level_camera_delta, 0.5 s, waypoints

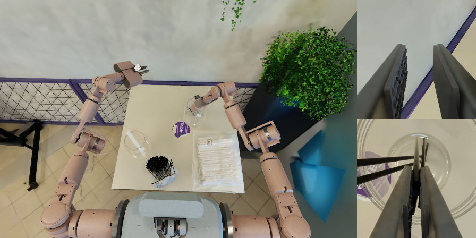R 120 1048 669, -17 93 33, 86 -2 51, 5. L -197 887 837, 59 45 68, 57 37 -74, 18. Camera 1239, 0 87 49, 100 0 0

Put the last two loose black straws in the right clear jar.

R500500500500500500513 L503504498500500500500
